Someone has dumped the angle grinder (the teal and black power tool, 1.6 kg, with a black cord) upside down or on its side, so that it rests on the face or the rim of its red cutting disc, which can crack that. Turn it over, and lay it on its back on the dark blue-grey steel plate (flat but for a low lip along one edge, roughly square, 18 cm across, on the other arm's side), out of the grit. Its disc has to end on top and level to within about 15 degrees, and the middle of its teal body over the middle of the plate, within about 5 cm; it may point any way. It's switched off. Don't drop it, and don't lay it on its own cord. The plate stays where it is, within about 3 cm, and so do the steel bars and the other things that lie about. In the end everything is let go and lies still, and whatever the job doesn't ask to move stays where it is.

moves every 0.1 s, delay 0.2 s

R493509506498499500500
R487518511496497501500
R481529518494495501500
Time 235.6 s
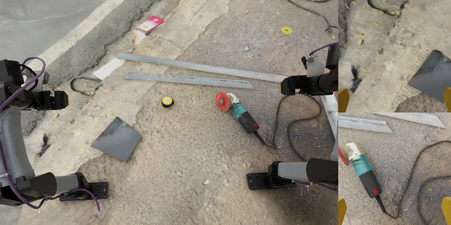C563 R616661359498588547600500504093 L393661345497588547600500506093

R479534522492495501500
R480532523493496501500
R480531523493495501500
R480532522492494502500
R480531520491494502500
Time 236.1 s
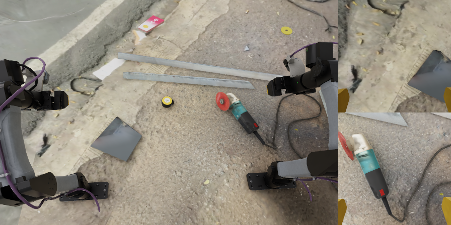C563 R608672364492593537599503514093 L393661345497588547600500506093

R479534519489492502500
R477535517487490503500
R480526513490491503500
R479523513490489504500
R477521513489486505500
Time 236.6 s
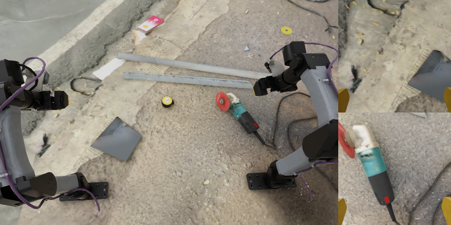C563 R601687371489597520597507522093 L393661345497588547600500506093

R474525512486484506500
R474531507482483506500
R476531497480483506500
R479525492481484505500
R483517488483486505500
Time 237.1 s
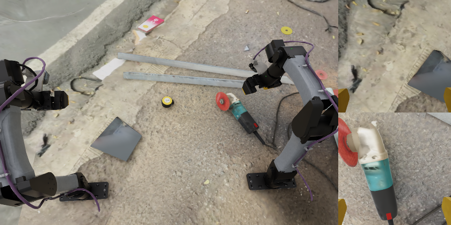C563 R594699380484599504593514535093 L393661345497588547600500506093

R486513485485489504500
R488511484486491504500
R489510483487493504500
R490508484488494503500
R491507484489494503500
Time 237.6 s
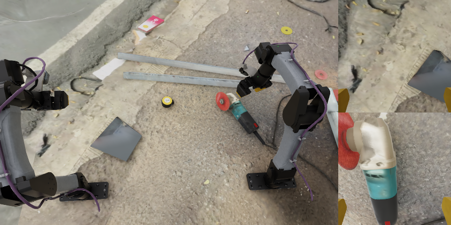C563 R590707381482598490587521544093 L393661345497588547600500506093

R491506485489495503500
R490506485489495503500
R490506485489495503500
R491504484490496503500
R493501485491497503500
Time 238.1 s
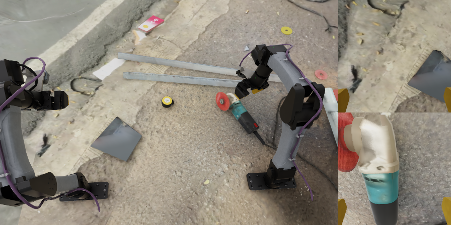C563 R589711381482597485585523547093 L393661345497588547600500506093

R494499485491498503500
R494499485491498502500
R495499485491498502500
R495499485492498502500
R495498486492498502500
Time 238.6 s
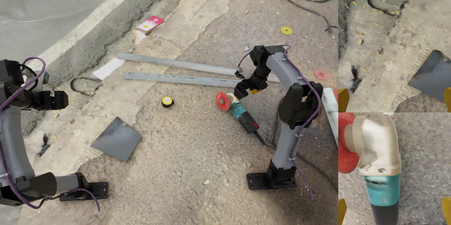C563 R588712380481597483584525548093 L393661345497588547600500506093

R496498488494499501500
R498499492496499501500
R500499495
R501500497
hold
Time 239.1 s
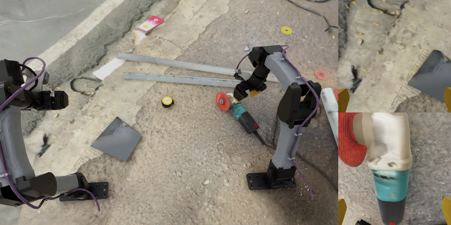C563 R587712377480595477583529548093 L393661345497588547600500506093

hold
hold
R498513495500501501500
R494526490
R490537490501502502500
R487537498506502502500
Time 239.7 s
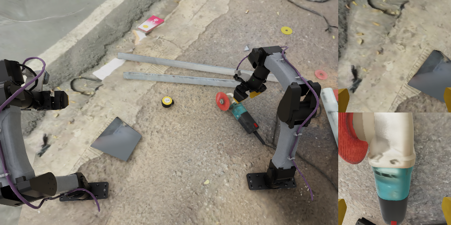C563 R587714374480594472583532547093 L393661345497588547600500506093

R488522509511502502500
R489516513512503502500
R490513514512503502500
R491511512510503501500
R492507511509503501500
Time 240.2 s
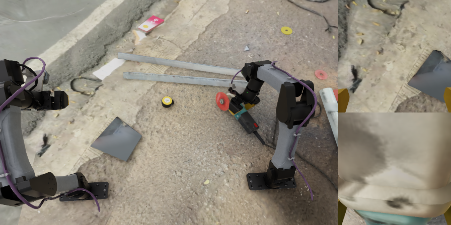C563 R584729368479592467582535546093 L393661345497588547600500506093

R493505510508503500500
R494504507507502500500
R494503506506502500460
R496501504504502500460
R497499503504502499460
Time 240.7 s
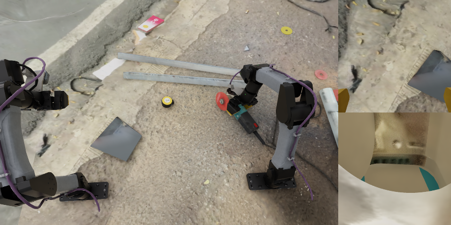C563 R582732370477593472582534547084 L393661345497588547600500506093

R497499503503502499460
R497499503503502499460
R497499503503502499460
R498480502503502499490
R500461502502502499490
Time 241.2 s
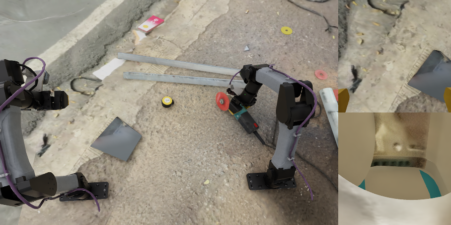C563 R582732370477593473582534547061 L393661345497588547600500506093

R499450502
R499438502
R499441501
R499448497501502502490
R499456491
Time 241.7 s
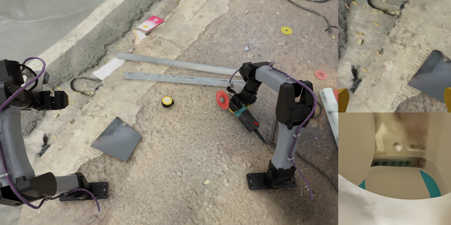C563 R582729372480595474582530548061 L393661345497588547600500506093

R499457490
R499458491
R498458491500501503490
R498459491500501503490
R499463490500501503490
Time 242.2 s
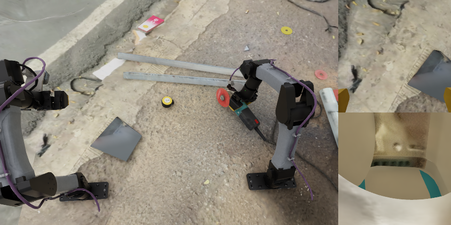C563 R582727373481595475583530548061 L393661345497588547600500506093

R499469488499501503490
R499479486497501502490
R500490487495501501490
R501499491495501501490
R501503496497501500490
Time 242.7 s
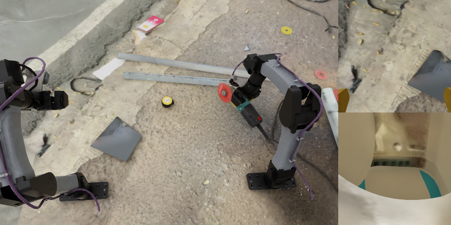C563 R582717372479595478582530548061 L393661345497588547600500506093

R500504500
R499504501
R499504501
R490495500498501504490 L513502496500500499500
R481485498496502507490 L526504493501499498500
R470478496495503511490 L537505489501499497500
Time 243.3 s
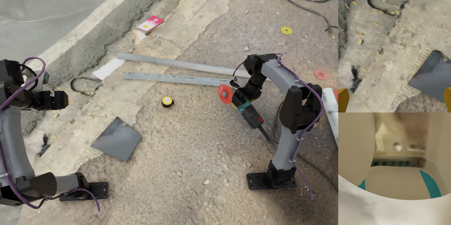C563 R582716370478594475582531547061 L393662345497588547600500506093

R461477492493503513490 L540502486503497496500
R454480487491503515490 L539500487505494496500
R450483484489503516490 L538502488504493496500
R449484484488504516490 L537503489504492495500
R448485485488505516490 L535503491504491495500
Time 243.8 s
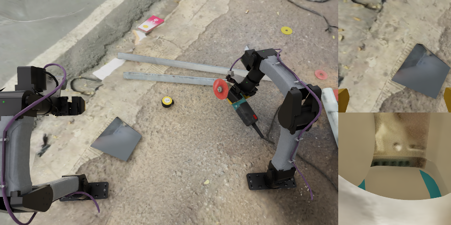C563 R572708370467591475579541546061 L410665341503589546600496501093

R447487486488505516490 L535503491505490494500
R446489486488505516490 L535502491505489493500
R444490488488505517490 L535502492506489493500
R442491490489506517490 L535502493506489492500
R440491494490506518490 L535502494506489492500
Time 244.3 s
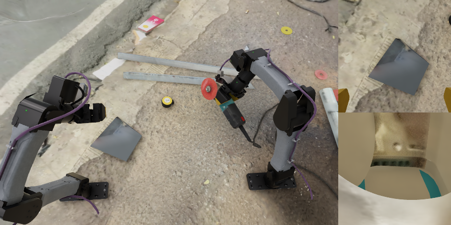C563 R556702365456585470574553542061 L428668336508588547599490502093

R438492497492506519490 L535501495506489491500
R435492501494506520490 L536502495506488490500
R433493504495506521490 L537504496506488490500
R432492505495506522490 L538506497505489490500
R430493505495505522490 L539506499505489490500
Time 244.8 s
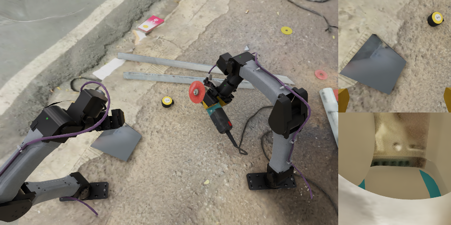C563 R541699358449578464571562534061 L445670331514585550598480506093

R429493506495504522490 L540506500506489489500
R427493506496503522490 L541505500506489488500
R426491507497503522490 L541505500506489487500
R424488508499503523490 L542505501507489486500
R424485508499503524490 L542505501507489486500
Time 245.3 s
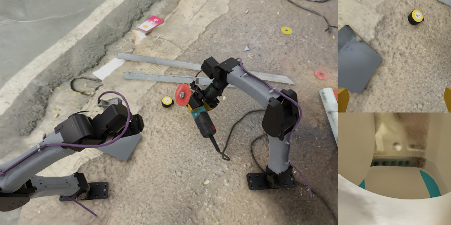C563 R524700353444574461569567527061 L463674327521581554594469511093

R437483511500502524490 L543506501507489485500
R450482513501501523490 L544505503508489483500
R461481515502500523490 L543505503508490483500
R465480516503499523490 L541504505508490482500
R466480517504498523490 L537503506508490482500
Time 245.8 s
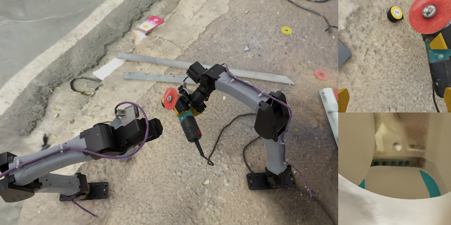C563 R512702350443572460570568522061 L480678325529575560587454515093

R466480517504498523490 L532502507508491484500
R467480516505498523490 L526500507507492486500
R471481514505498521490 L522499508506492487500
R475481512505497519490 L517500509506493488500
R479483510505497517490 L513501509505494490500
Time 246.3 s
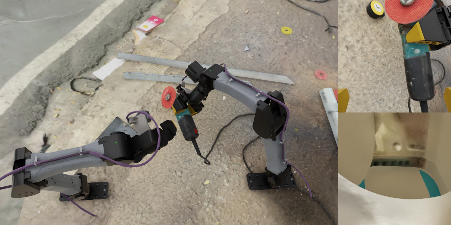C563 R510702351440569460568570520061 L492681325536566566578440518093

R482485510505498515490 L511502508505495492500
R485487508505498512490 L511500507505496492500
R488489507505498510490 L510501506505496493500
R490490505503499509490 L510502506504496493500
R492491503503499508490 L508502505504496495500
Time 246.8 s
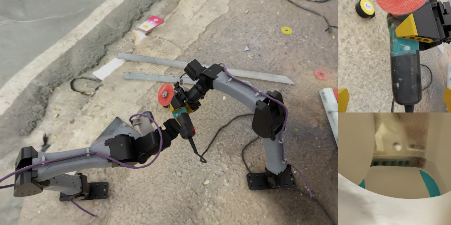C563 R506699353434564461561576522061 L497682328540558571569430519093

R493492502501498507490 L505501504503497496500
R496493499500499505490 L503500503503497498500
R497494497499499504490 L501500502503498499500
R498494497499499504490 L501500502502498500500
R498495497498499503490
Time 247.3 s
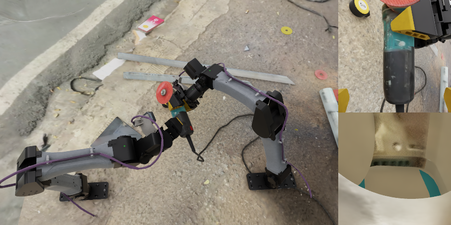C563 R504698355431563463558578525061 L499683329542555572564426519093

R499495496498499503490
R499495495497499503490
R499496495497499502490
R500496495498499502490
R500496495497499502490
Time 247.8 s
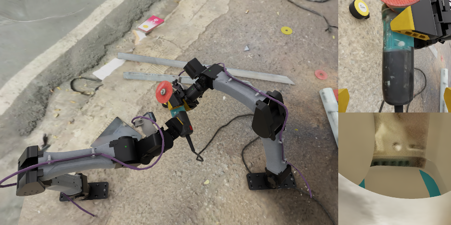C563 R503698355431562464557578525061 L500683329541554574564426519093

R500496495497499502490
R500496496498499502490
R500496496498499502490
R499495496498499502490
R499494496498499503490
R499494496498499503490
R499494497498499503490
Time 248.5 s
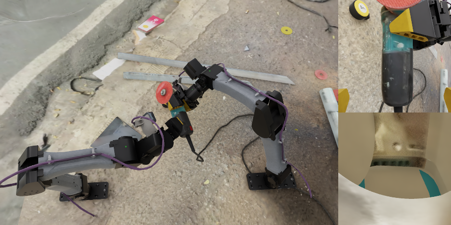C563 R504699355431562463557578525061 L499683329540554574564426519093

R498493497498499503490
R498492497499499503490
R498492497499499503490
R498492497499499503490 L506507510500501497500
R498492497499499503490 L513515520500503494500
R498492497499499503490 L519522528500504492500
R498493497499499503490 L522525533500506492500
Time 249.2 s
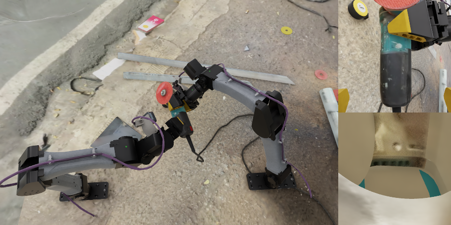C563 R504699354431562463558578524061 L500683330541553574563425519093

R498493497499499503490 L520515523500507492500
R498493497498499503490 L523510522501507493500
R498493497498499503490 L525510524501506494500
R498493497499499503490 L521509520501505496500
R498493497499499503490 L519505519501505497500
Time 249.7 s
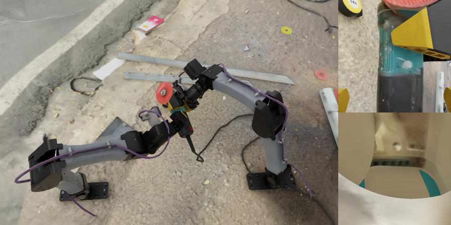C563 R504699354431562463558578524061 L506693341545551573558421519093

R498493497498499503490 L521494518502505495500
R498493497498499503490 L519491518502504495500
R498493497498499503490 L516493516502503496500
R498493497498499503490 L512493511502503497500
R498493497498499503490 L510492508502503497500
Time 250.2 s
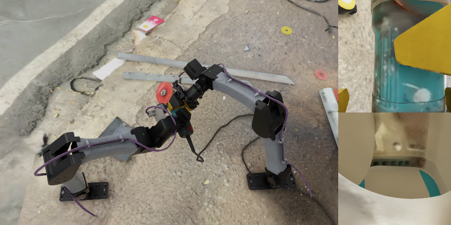C563 R504699354431562463558578524061 L511699348546551572558421519093

R498493497498499503490 L508491507502503497460
R498494497498499503490 L507490506502503497460
R498493497498499503490 L506490506502503498460
R499494498498499503490 L503495505501502500460
R499494498498499503490 L503495505501502499460
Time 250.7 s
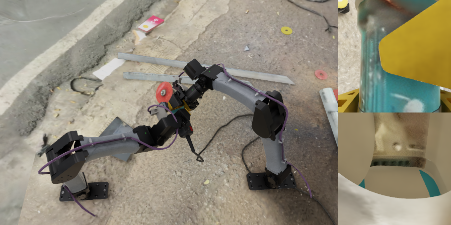C563 R504699354431562463558578524061 L513699349548550572557420517061

R499494497498498503490 L503495504501502500460
R502505497498499498490 L504481505503501495490
R505517497498500494490 L506465506506500490490
R505519496498500493490 L506463506507499489490
R509531497497501489490 L508449507509498485490
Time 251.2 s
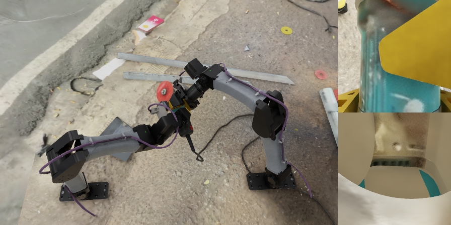C563 R504699355431562464558578524061 L513699350549550572557420517061

R512540498497501485490 L510436509511498481490
R514544498497502484490 L511431510512497479490
R514543498497502484490 L511431510512497479490
R514543498497502484490 L511431510512497479490
R514543498497502484490 L511431509512497479490
R514543498497502484490 L511431509512497479490
R514543498497502484490 L511433509512497479490
R514544498497502484490 L510434509512497479490
R514543499497502484490 L510435509511497480490
R514542499497502485490 L510436509511497480490
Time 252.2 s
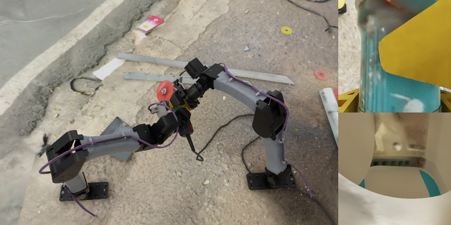C563 R504699356430562464558578523061 L513698350549550572557420517061

R513541500497502485490 L510437509512497480490
R512541501498502485490 L510438509512497480490
R512539502499502485490 L510438511513497480490
R512538502500501486490 L510438511513497480490
R509530502500501489490 L510448510512498482490
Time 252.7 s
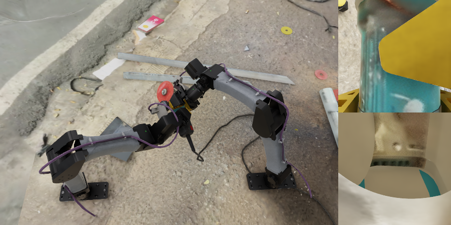C563 R504699355430561463558579522061 L513698349549551571558420518061

R507523503501501491490 L510456509511498484490
R507519504502500493490 L512463509510499485490
R506516504502500494490 L513468509510499485490
R505513504503500495490 L513471509509499486490
R504511504503500496490 L513474509509500487490
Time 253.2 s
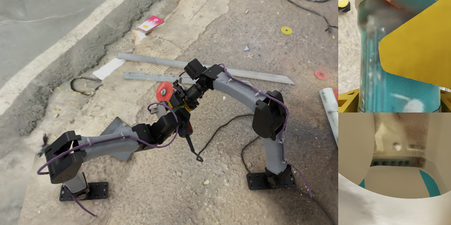C563 R503698354430560462557579521061 L513698349548552570558421519061

R503508504503500497490 L513477508508500487490
R503505505503500498490 L513480508508500488490
R502503505503500499490 L512483508508500489490
R501501505504499500490 L512485507507500489490
R500501504504499500490 L512485507507500489490
R500501504504499500490 L512485507507500489490
R501501504504499500490 L512485507507500489490
R501501505504500500490 L512485507507500489490
R501501505503500500490 L513485507507500489490
R501501504503499500490 L513485507507500489490
R500501503503499499490 L513484507507501488490
R500501502503499499490 L513484507507501488490
R500501502 L513484507507501488490
R501503502 L514485506506501488490
R501503501 L514485505505501488490
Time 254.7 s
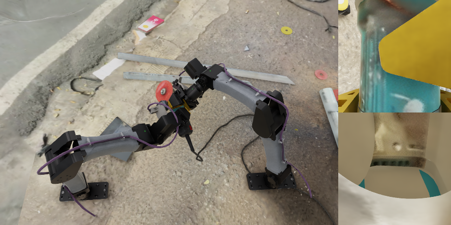C563 R503698355429560463556580523061 L512698349547551571559421518061

R501503501 L514485505505501488490
R501502500 L514484505505501488490
R501502500 L514484505504501488490
R500502500 L514484505504501488490
R500502500 L514484505504501488490
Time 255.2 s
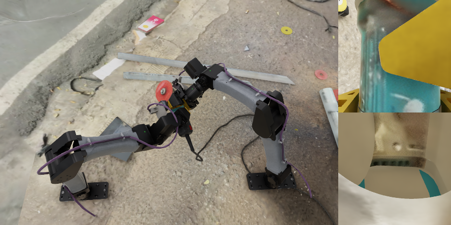C563 R503698355430562464557579524061 L512698350548550572558420516061

R500502500 L514484505504501489490
R500503499 L513484504504501489490
R500502499 L513484504504501489490
R500502499 L513484504504501489490
R500503499 L513484505504501489490
R500502500 L513483504504501489490
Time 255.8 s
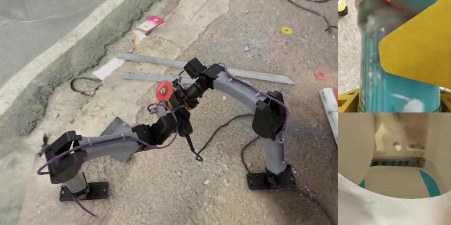C563 R503698355430562464557578525061 L512698350548549572558420516061

R500502500 L513483505504501489490
L513483505504501489490
L513482505504501489490
L512481505504500489490
L512480505504500489490
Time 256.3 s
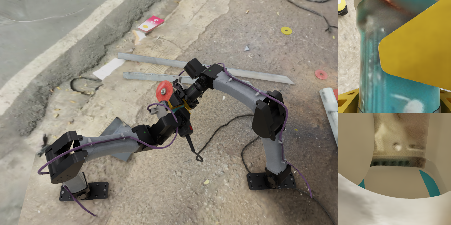C563 R504698355431562464557578525061 L513698350549549572558420516061

L511480505504500489490
L511480505505500489490
L511480505505500490490
R501501500500501500533 L512476505505500488490
R503503501499501499533 L512473506506500487490
R513493506499501499527 L502471503506499488490
R522483511498502498500 L490470501506498489490
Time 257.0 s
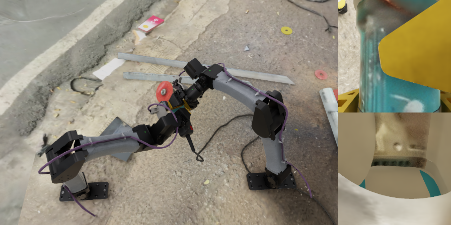C563 R504699355431562463557578526078 L513699350549550571557420516061

R520482511498503498500 L490469502506497489490
R521476513498503499500 L478466499505496492490
R521475508497502499500 L469456498504494493490
R523471508496502500500 L460451495504493495490
R525469509496502500500 L455452495503491497490
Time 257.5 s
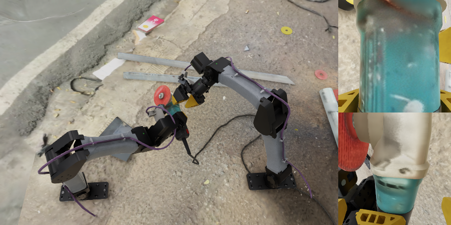C563 R510694360431563464557578528093 L508705348547556569562424519061

R527470509495502499500 L453460494502490500490
R526471507495502498500 L452471493500490504490
R518481500494502498500 L449483492498489508490
R511491495493502497500 L445490491497488511490
R505498493493502497500 L446493492497488512490
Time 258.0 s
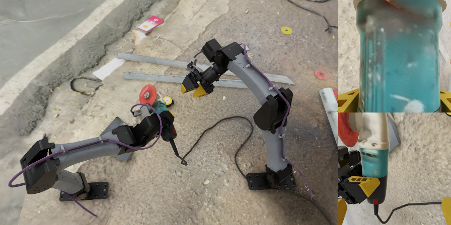C563 R519682366429562466554579530093 L494697344541561568564428526061

R502498496494502498500 L444494492497488513490
R501497497495502498500 L442495491498487515490
R500497498496502498500 L445495492499488514490
R500497499496502499500 L443496491498487516490
R500498499497503499500 L439498492498487518490
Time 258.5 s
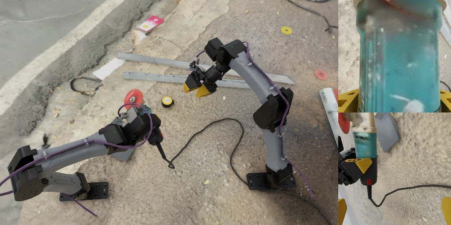C563 R521681365430562464555579528093 L479699339527573563572442538061

R500500500497502499500 L440499492498487519490
L437503491497486521490
L435506490497486522490
L438506490497487522490
L437514489497487524490
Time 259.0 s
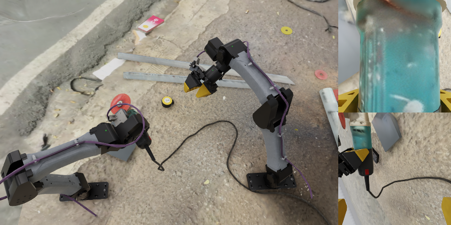C563 R521680364430561463556579525093 L465701335513581557575455548061

L435521487496488526490
L435527486495488528490
L441521486496490526490
L447521488498491524490
L453521490500493522490
